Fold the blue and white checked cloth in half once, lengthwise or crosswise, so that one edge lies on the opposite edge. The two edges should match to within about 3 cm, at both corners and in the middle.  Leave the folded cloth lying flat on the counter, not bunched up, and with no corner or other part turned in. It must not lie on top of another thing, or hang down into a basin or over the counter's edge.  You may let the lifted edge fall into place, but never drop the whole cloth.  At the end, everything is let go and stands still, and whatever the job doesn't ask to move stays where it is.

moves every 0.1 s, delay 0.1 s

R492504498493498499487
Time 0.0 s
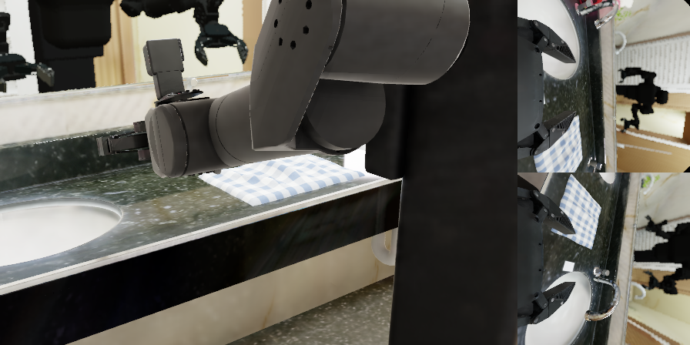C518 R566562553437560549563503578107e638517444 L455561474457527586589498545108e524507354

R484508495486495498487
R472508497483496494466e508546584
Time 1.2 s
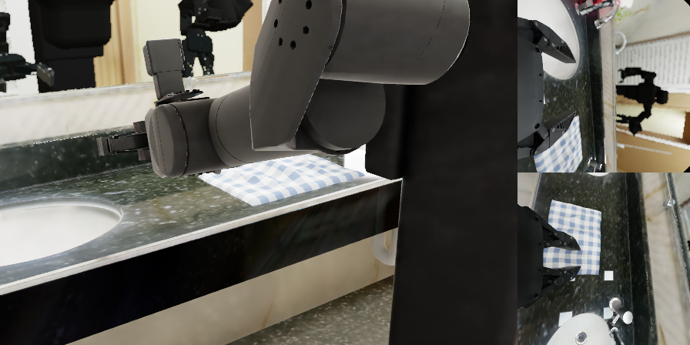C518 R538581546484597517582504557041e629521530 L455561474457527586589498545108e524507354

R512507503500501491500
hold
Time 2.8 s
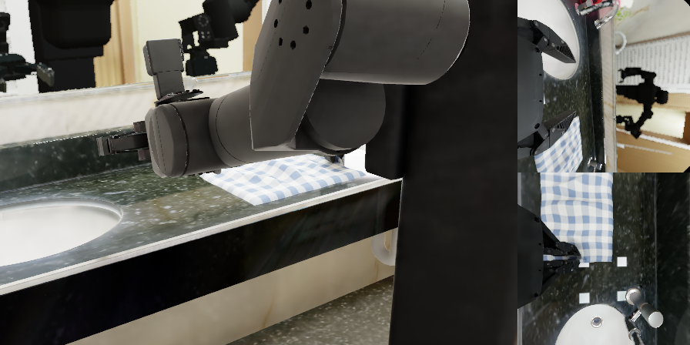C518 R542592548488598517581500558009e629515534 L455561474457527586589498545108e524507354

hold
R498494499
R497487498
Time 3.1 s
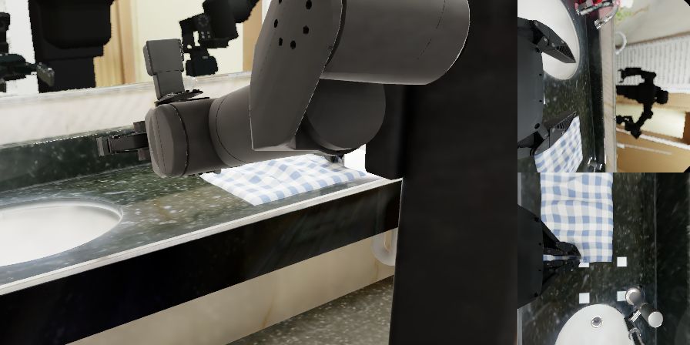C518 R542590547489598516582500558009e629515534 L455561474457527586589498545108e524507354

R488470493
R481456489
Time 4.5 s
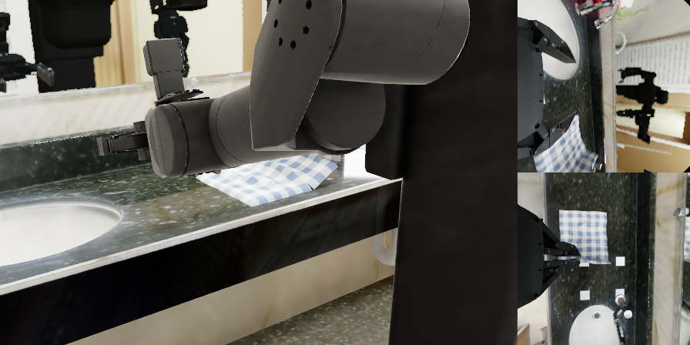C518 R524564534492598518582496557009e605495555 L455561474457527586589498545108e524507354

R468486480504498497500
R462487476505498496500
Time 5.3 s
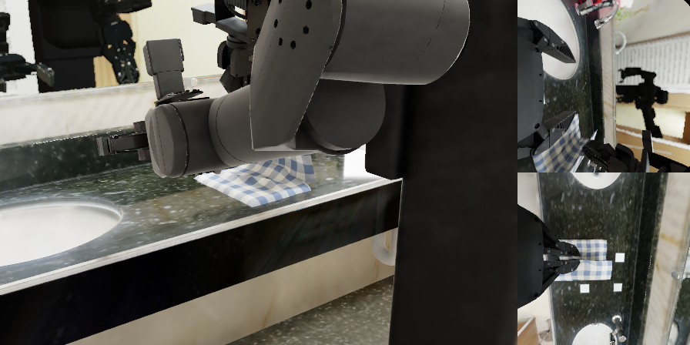C518 R492571512501596527579483559009e549485550 L455561474457527586589498545108e524507354

R481538484e468507481
R486533491
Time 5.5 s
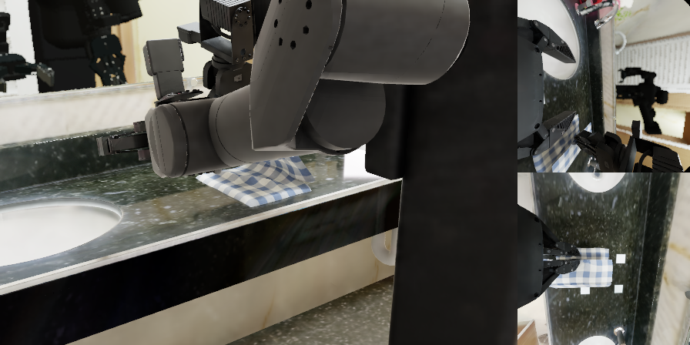C518 R489578509501596527579483559009e543487547 L455561474457527586589498545108e524507354

R491526495
R495520496
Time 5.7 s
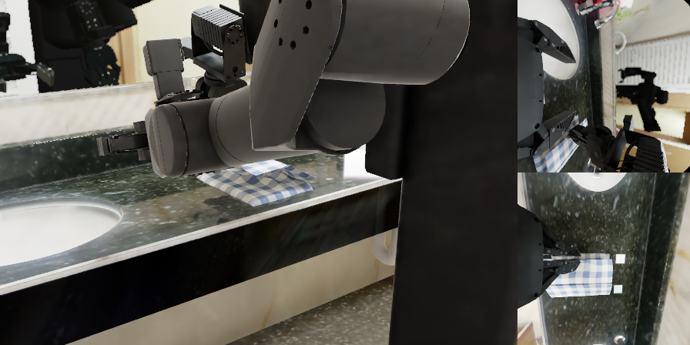C518 R487583508501596527579482559009e541489545 L455561474457527586589498545108e524507354

R495512497500501500517
R495507497500500500517
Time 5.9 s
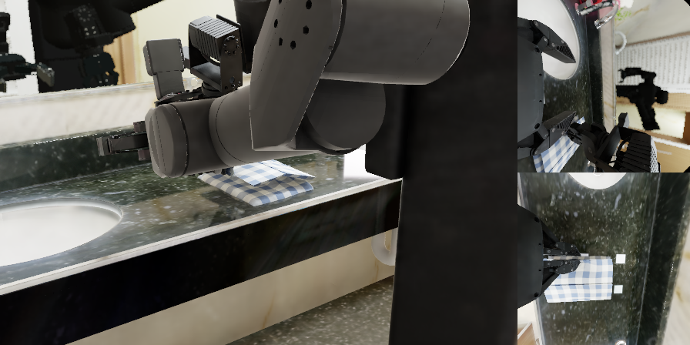C518 R486584507502596527579482558012e540490544 L455561474457527586589498545108e524507354

R496503498500500500513
R499501499500500500505
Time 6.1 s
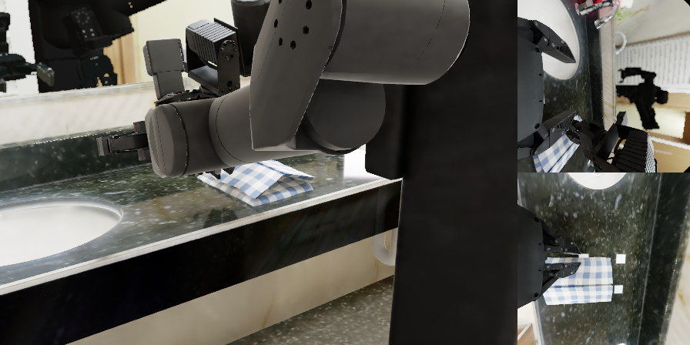C518 R486585507501596527579482558024e539491543 L455561474457527586589498545108e524507354

R500501500
hold
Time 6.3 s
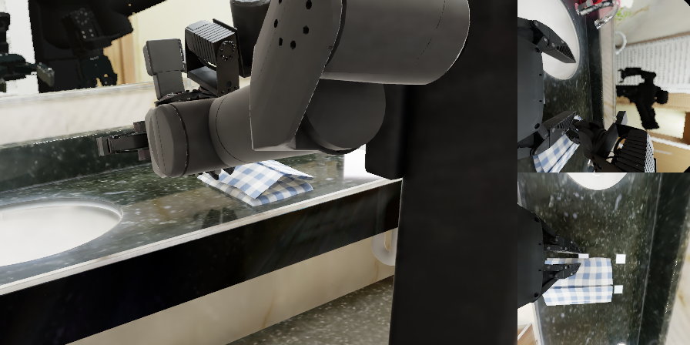C518 R486585507501596527579482558025e539491543 L455561474457527586589498545108e524507354

hold
R498491499500500500507
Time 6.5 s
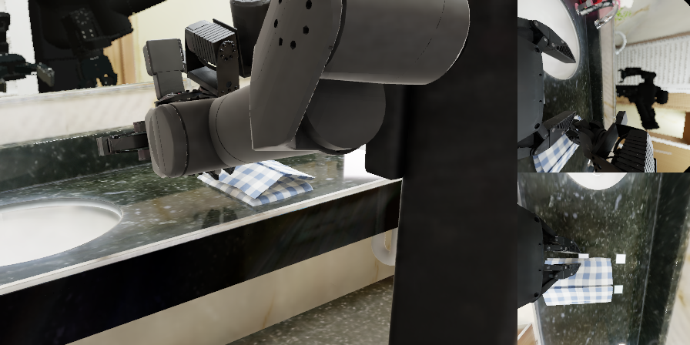C518 R486585507502596527579482558025e539491543 L455561474457527586589498545108e524507354

R497482498500500500507
R499467500498500502512
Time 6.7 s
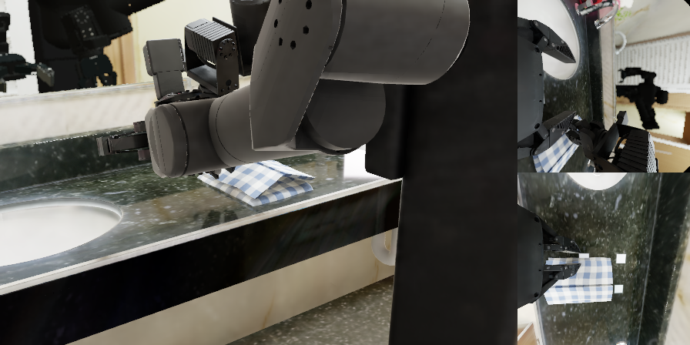C518 R485582506502596527579482558030e540489544 L455561474457527586589498545108e524507354

R503457504497500504509
R504461508498500504506
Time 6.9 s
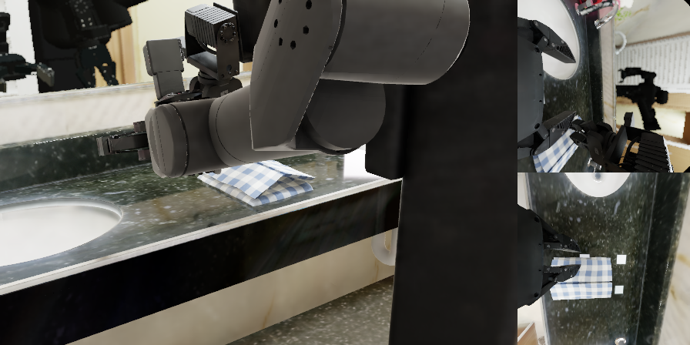C518 R486572507499597525580486559037e543485547 L455561474457527586589498545108e524507354

R505469507499500503500
R504484504e508484505
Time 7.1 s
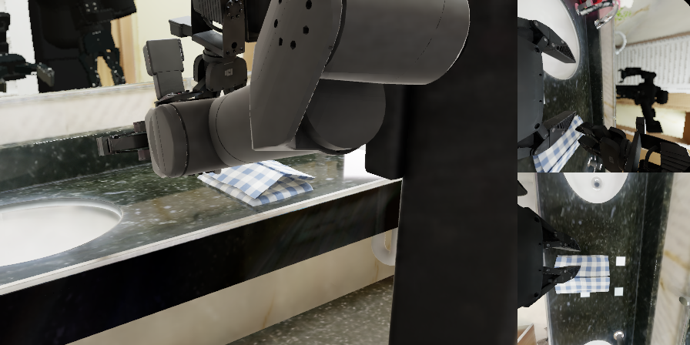C518 R487568508498597524580487559038e545482548 L455561474457527586589498545108e524507354

R500494501e502489501
R500498501
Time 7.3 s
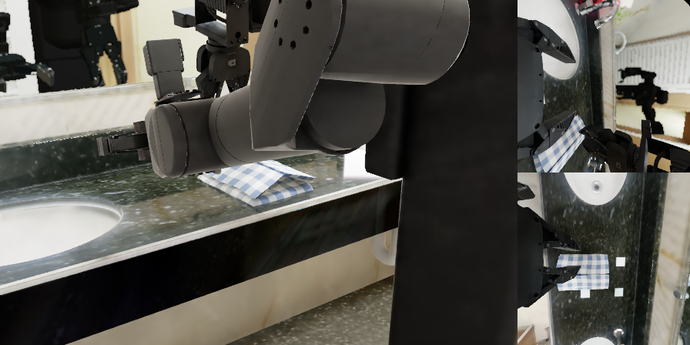C518 R488567508498597524580487559038e546480549 L455561474457527586589498545108e524507354

hold
hold
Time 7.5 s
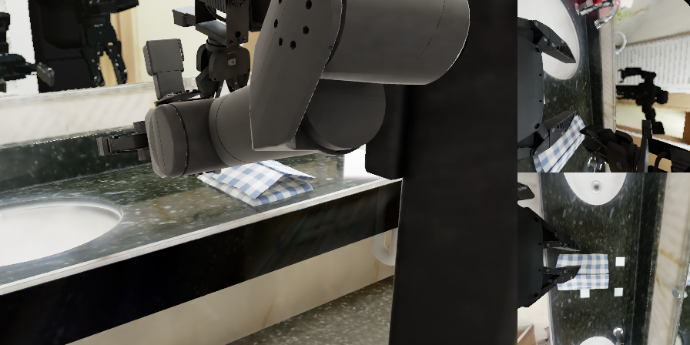C518 R488566508498597524580487559038e546480549 L455561474457527586589498545108e524507354

hold
hold
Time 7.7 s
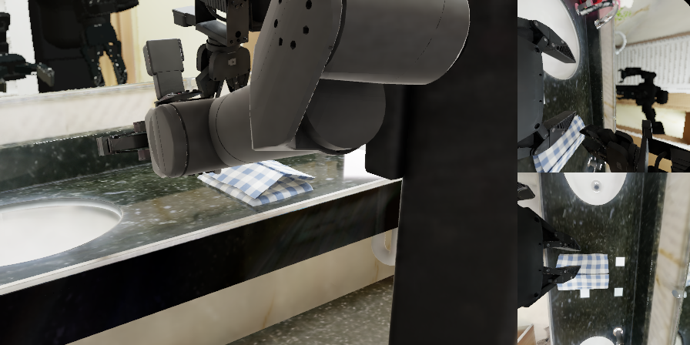C518 R488566508498597524580487559038e546480549 L455561474457527586589498545108e524507354

hold
hold
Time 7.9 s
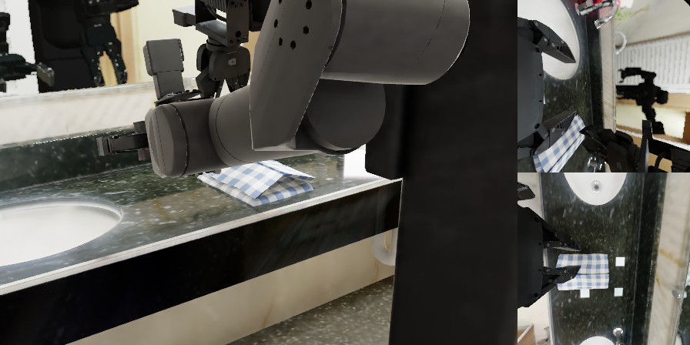C518 R488566508498597524580487559038e546480549 L455561474457527586589498545108e524507354

hold
hold
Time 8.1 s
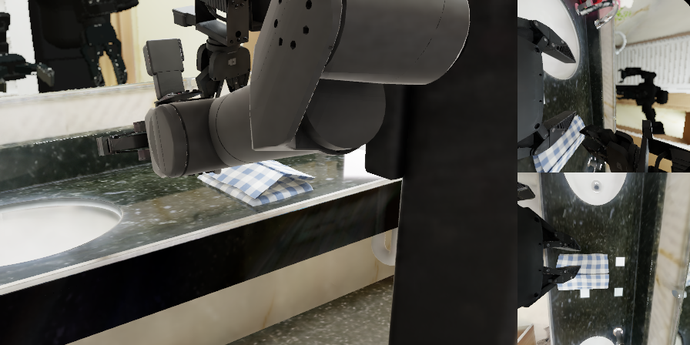C518 R488566508498597524580487559038e546480549 L455561474457527586589498545108e524507354

hold
hold
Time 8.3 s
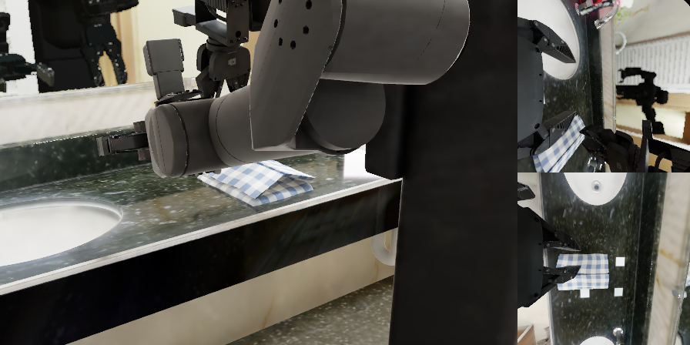C518 R488566508498597524580487559038e546480549 L455561474457527586589498545108e524507354

hold
hold
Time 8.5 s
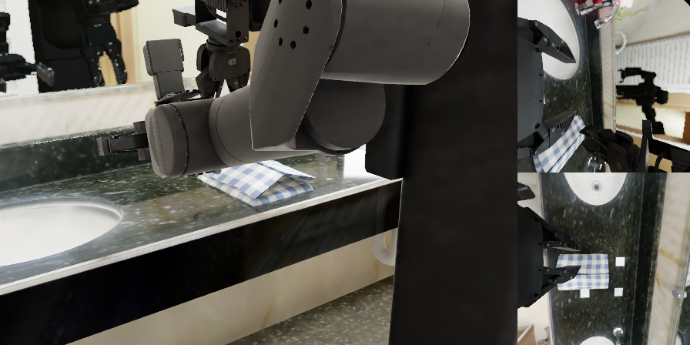C518 R488566508498597524580487559038e546480549 L455561474457527586589498545108e524507354

done
